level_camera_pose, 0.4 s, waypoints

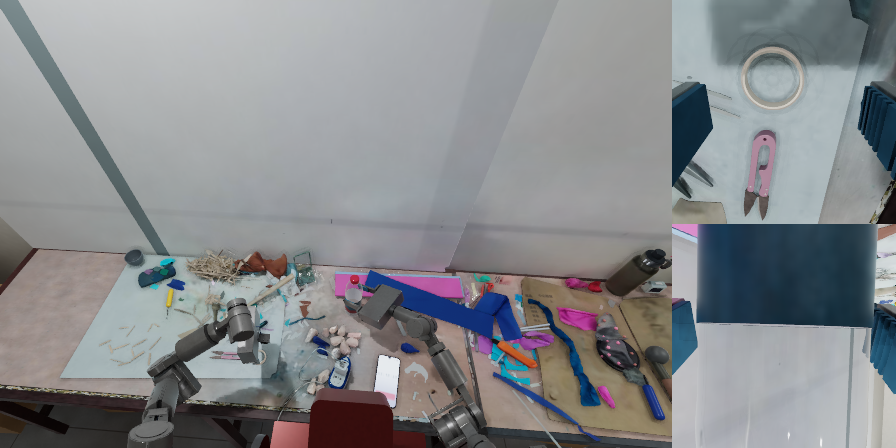R 65 1085 646, -72 38 59, -63 0 -78, 74. L -262 1105 450, 0 100 1, 10 2 -99, 66. Camera 1205, 0 74 67, 100 0 0
R516771411428538559437500422074 L434776362500600501510502401066

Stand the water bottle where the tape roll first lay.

R516771412428537559437501422057 L434776362500600501510501401066
